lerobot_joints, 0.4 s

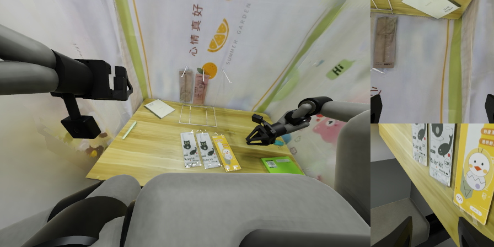R joints -45 87 -52 -105 78 67 -62, 333 -256 119, -14 83 -54, 9 -53 -84, 40. L joints 50 82 131 -132 21 -66 -82, 320 241 362, 79 -2 -61, 2 100 -1, 89. Torso joints 511. Base. Camera 63 58 502, 70 -4 -72, -1 -100 5
{"right_j1.pos": -45.4, "right_j2.pos": 86.5, "right_j3.pos": -52.2, "right_j4.pos": -104.9, "right_j5.pos": 78.4, "right_j6.pos": 66.6, "right_j7.pos": -61.9, "right_grip.pos": 44, "left_j1.pos": 50.4, "left_j2.pos": 82.4, "left_j3.pos": 131.0, "left_j4.pos": -131.9, "left_j5.pos": 20.6, "left_j6.pos": -65.9, "left_j7.pos": -82.5, "left_grip.pos": 99, "t1.pos": 511.2, "forward.pos": 0.0, "left.pos": 0.0, "turn_left.pos": 0.0}

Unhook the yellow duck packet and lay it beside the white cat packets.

{"right_j1.pos": -45.5, "right_j2.pos": 86.5, "right_j3.pos": -52.2, "right_j4.pos": -105.0, "right_j5.pos": 78.4, "right_j6.pos": 66.7, "right_j7.pos": -62.2, "right_grip.pos": 45, "left_j1.pos": 50.4, "left_j2.pos": 82.4, "left_j3.pos": 131.0, "left_j4.pos": -131.9, "left_j5.pos": 20.6, "left_j6.pos": -65.9, "left_j7.pos": -82.5, "left_grip.pos": 99, "t1.pos": 511.2, "forward.pos": 0.0, "left.pos": 0.0, "turn_left.pos": 0.0}
